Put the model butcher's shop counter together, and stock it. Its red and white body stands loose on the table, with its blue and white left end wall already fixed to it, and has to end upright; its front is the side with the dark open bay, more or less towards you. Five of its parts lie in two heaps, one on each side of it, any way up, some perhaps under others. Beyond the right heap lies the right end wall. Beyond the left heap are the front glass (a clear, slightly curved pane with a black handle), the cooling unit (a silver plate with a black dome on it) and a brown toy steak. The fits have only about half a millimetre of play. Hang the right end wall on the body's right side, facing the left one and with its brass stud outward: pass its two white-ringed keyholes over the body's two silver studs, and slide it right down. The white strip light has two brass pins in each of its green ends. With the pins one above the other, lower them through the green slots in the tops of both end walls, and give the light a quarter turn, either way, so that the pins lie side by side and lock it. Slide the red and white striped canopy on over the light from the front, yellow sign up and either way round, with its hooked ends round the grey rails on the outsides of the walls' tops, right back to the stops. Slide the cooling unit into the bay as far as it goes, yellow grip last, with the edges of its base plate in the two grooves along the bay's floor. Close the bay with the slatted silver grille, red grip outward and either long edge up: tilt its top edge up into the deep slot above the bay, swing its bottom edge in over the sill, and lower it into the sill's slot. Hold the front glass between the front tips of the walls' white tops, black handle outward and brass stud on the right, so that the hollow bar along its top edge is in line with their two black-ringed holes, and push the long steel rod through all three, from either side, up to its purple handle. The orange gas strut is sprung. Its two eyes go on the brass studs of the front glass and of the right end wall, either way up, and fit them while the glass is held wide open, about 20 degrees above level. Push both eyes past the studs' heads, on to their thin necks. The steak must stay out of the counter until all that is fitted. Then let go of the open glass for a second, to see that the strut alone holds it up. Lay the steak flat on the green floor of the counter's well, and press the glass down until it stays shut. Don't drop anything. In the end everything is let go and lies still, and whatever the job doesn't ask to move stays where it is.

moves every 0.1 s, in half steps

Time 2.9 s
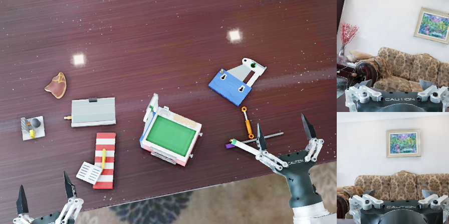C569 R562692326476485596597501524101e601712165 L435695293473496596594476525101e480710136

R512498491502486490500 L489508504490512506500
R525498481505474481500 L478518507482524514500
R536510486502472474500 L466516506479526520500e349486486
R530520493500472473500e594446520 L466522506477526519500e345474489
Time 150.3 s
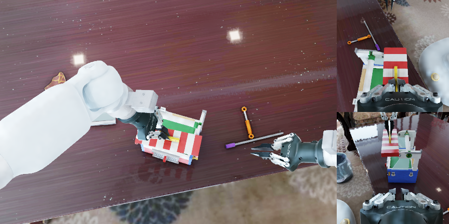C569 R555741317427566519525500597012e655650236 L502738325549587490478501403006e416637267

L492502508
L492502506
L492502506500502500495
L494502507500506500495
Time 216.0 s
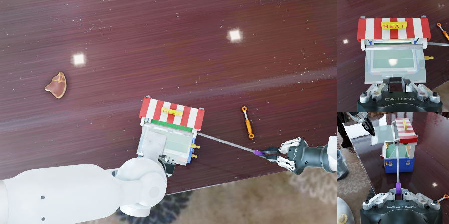C569 R561748317429567522530499595011e654643239 L497745315512590541596499474026e415628264

L490500508
L491500504
L491500504
L491500504
L493500504
L493500504
L493500503
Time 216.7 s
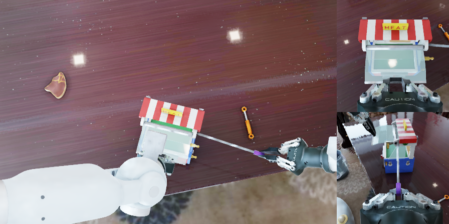C569 R561748317429567522530500595011e654643239 L497745316511590542597500474026e415628264

L495500503
hold
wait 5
L498500500
hold
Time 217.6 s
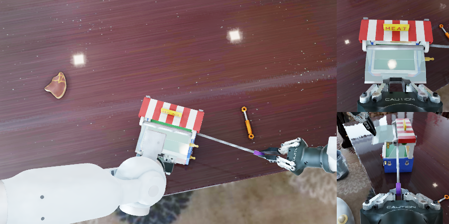C569 R561748317429567522530500596011e654644238 L496745316511590542597500475026e415628264

hold
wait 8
R499494496501498494490
R500486492503494488490
R493484494503494495490
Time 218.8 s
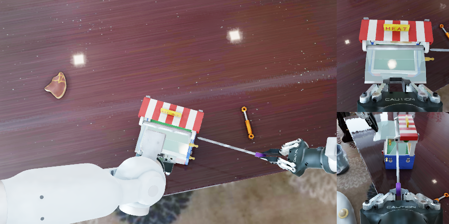C569 R562747316432570521527497596011e655646235 L496745316511590542597500475026e415628264

R491488502
hold
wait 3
R498498500502500499490
R493498503
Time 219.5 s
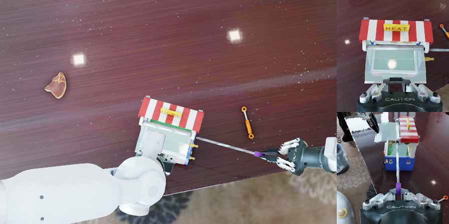C569 R561746316432570522527496596011e655646235 L496745316511590542597500475026e415628264

R487498505
R485502503
R484504498
R482500500 L505500497
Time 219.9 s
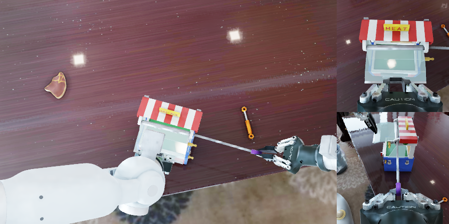C569 R559747317433571522528496596011e654642240 L495745316510590542597501475026e415628263

R480498499 L507500497
R482494500 L507500496
R478490499 L509500496
R473488502 L509500496
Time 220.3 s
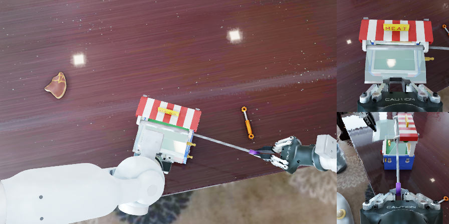C569 R558748318434572522528496596011e652640243 L494745317510590542597501476026e415628263

R475486500 L509498496
R478484499503496505490 L512498494
R480484497503496505490 L512498493
R480482497503496505490 L512498493
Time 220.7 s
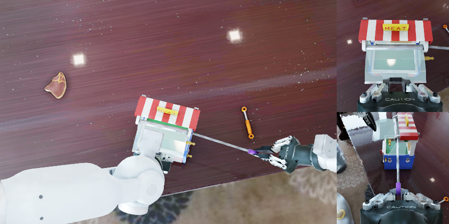C569 R557749318435572522528496596011e652639244 L494745317509590542597501476026e415628263

R480482499503496505490 L512498494
R480482499503496505490 L512498493
R480482497503496505490 L512498493
R480482497503498505490 L512498493
R480484497503498505490 L512498493
R482484500503496505490 L514498493
R482484500503496505490 L514500493
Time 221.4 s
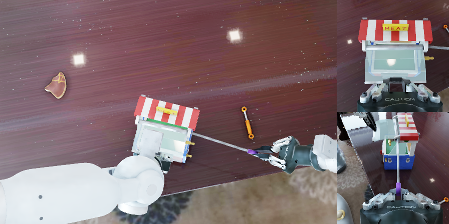C569 R557749318434572523528496596011e652639244 L494745317509590542597501476026e415628263

R482484498503496505490 L514500493
R482484498 L514498493
R482484498 L514498493
R482484498 L514500493
R482484498 L514500493
R482484498 L514498493
R488488497 L514498493
R495490497501498502490 L514500493
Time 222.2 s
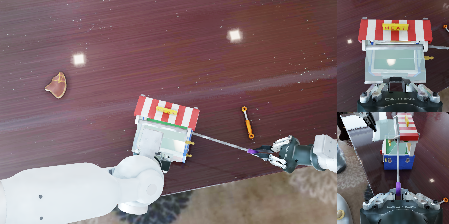C569 R557748318434572523528495596011e652639244 L494745317509590542597501476026e415628263

R499494496 L514500493
R501498494 L512498494
R506502493500500500490 L512498494
R509504496 L509498496
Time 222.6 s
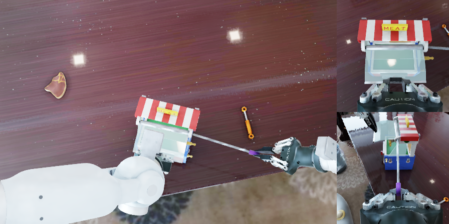C569 R558748317434571523528495596011e653641242 L495745316510590542597501475026e415628263

R507504497 L507498497
R504502499
R504500499
hold
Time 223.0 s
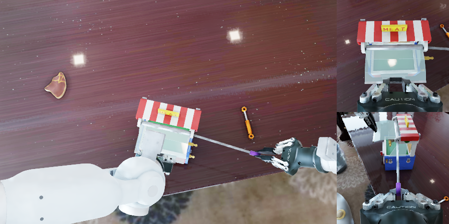C569 R558748317434571523528495596011e653641241 L496745316511590542597500475026e415628263

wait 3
L500498498
L499498496
L499496494
L499496494500498500490
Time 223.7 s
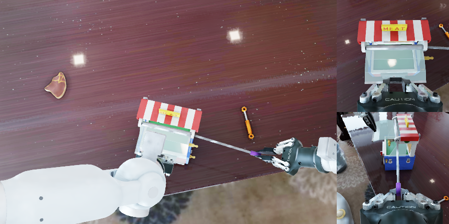C569 R559748317434571523528495596011e653642241 L496745315511590542597500475026e415628263

L499496496
L496498499
hold
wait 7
R501498502499498498490
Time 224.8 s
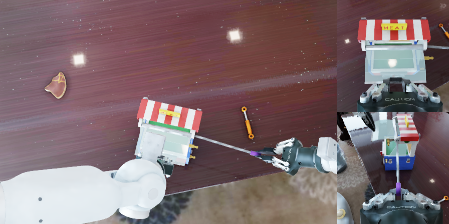C569 R559749317434572522528496596011e653641241 L496744314511590542597500475026e415628263

R503496505
R504494509501496496490
R504494509501496496490
R504492509501494496490
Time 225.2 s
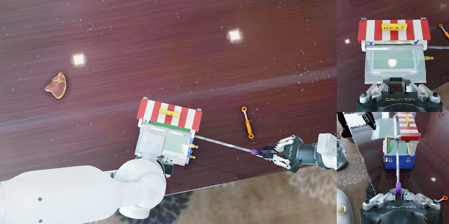C569 R560748318435573520525495597011e652640243 L496744314511590542597500475026e415628263

R502494509499494496490
R504494509
R504494509500496498490
R503496505
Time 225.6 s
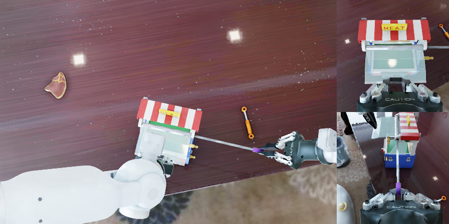C569 R561747319436575518522495597011e652638245 L496744314511590542597500475026e415628263

R499496504
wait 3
R498500501 L500500502
R496500501 L501500502
R494500501
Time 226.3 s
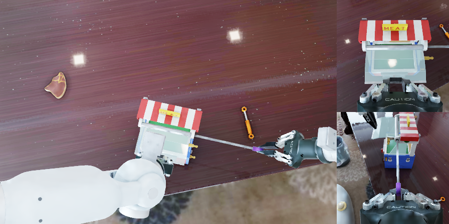C569 R560747319436575518522495597011e651637245 L496744315511590542597500475026e415628263

R494500501
R494500501
R494500501
R494500501
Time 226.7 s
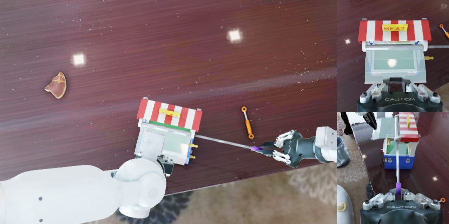C569 R559747320436575518522495597011e651637246 L496744315511590542597500475026e415628263

R494500501
R496502501
hold
hold
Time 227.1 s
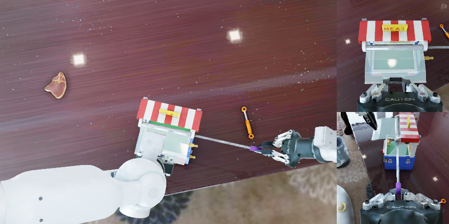C569 R559747320436575518522495598011e650636247 L496744315511590542597500475026e415628263

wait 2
R496500501
R491500502
R489500502
R489500502
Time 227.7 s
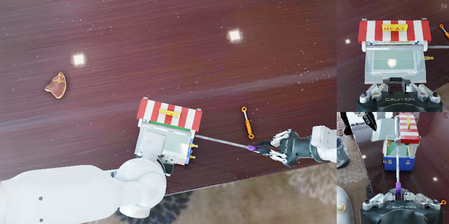C569 R557747320436575518522495597011e650636249 L496744315511590542597500475026e415628263

R489500502
R489500502
R489500502
R489500502
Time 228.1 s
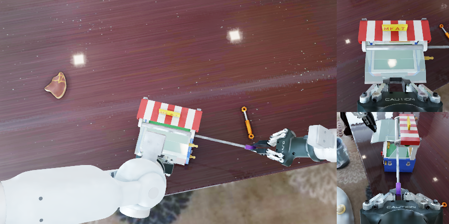C569 R555747321436575518522495597011e649635251 L496744315511590542597500475026e415628263

R494500501
hold
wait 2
R494500501500500500506
R489500502
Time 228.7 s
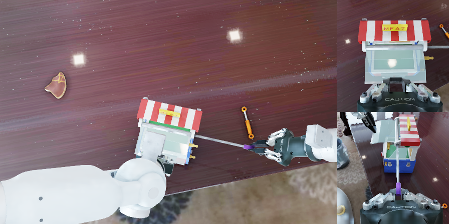C569 R554747321436575518522495597011e648634252 L496744315511590542597500475026e415628263

R487498503
R487500503
R476500507
R465500508
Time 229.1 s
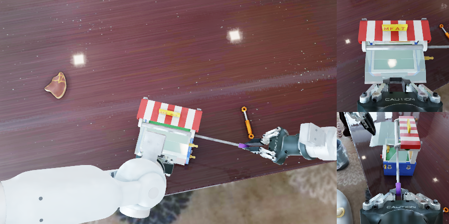C569 R550747322436575518522495597011e646633256 L496744315511590542597500475026e415628263

R461500507
R461500507
R461500507
R461500507
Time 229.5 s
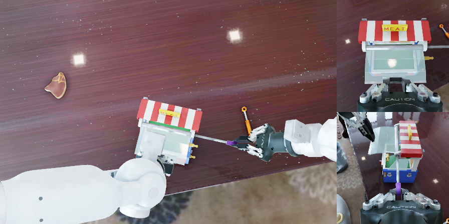C569 R542746324436575518522495597011e641631263 L496744315511590542597500475026e415628263

R463502508
R463502508e483506527
R463502508e484508525
R461502509
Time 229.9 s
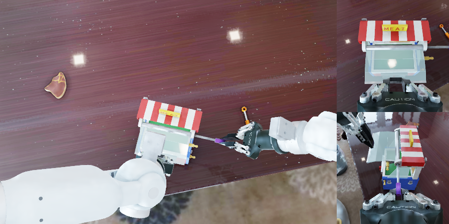C569 R534747325436575518522495597011e637631269 L496744315511590542597500475026e415628263

R461502509
R463502508
R470502507
R474502506
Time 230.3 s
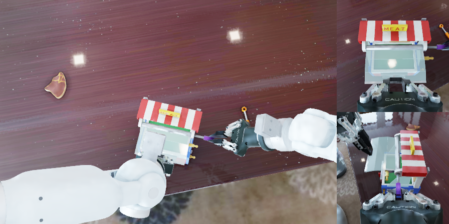C569 R527747327436575518522495597011e633631275 L496744315511590542597500475026e415628263

R485500505
R489500504
R489502504
R489502504
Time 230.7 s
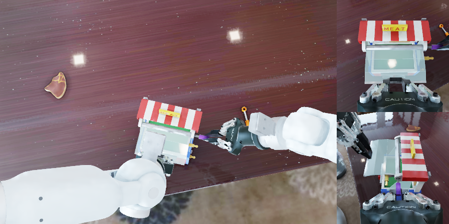C569 R524747328436575518522495598011e631631277 L496744315511590542597500475026e415628263

R489502504e497508505
R489502504
R489502502
R489502502
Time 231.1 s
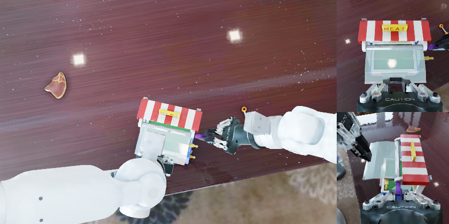C569 R521747328436575518522495597011e630632278 L496744315511590542597500475026e415628263

R489502504
R495502503
R498500501
hold
hold
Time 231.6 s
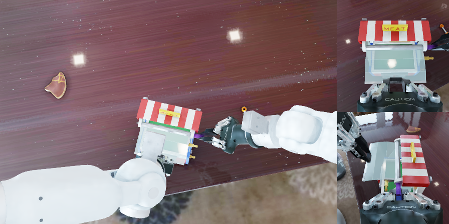C569 R521747329436575518522495597011e629632279 L496744315510590542597500475026e415628263

R498500500500500498514
R498500500500500498508
R500500500500500500505
hold
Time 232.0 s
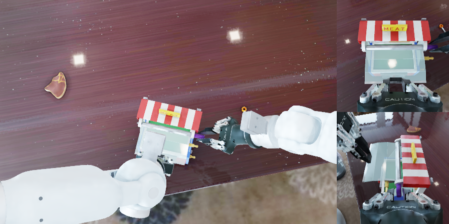C569 R520747329436575518522495597019e629632279 L496744315511590542597500475026e415627263

hold
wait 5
L500492500493500503507
L500482500489500504500
L501476504487500505500
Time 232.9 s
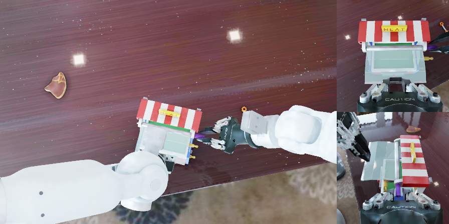C569 R520747329436575518522495597019e629632279 L496742315509593537597500475026e416626263

L501478506485500505500
L500478508485500503500e503502503
L502476511485500503500e501506504
L502478511485500503500
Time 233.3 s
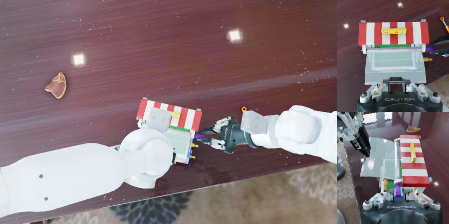C569 R520747329436575518522495597019e629632279 L496738316507596526597500475026e418624264

L501478513485500503500
L502486511491498502500
L500494508
hold
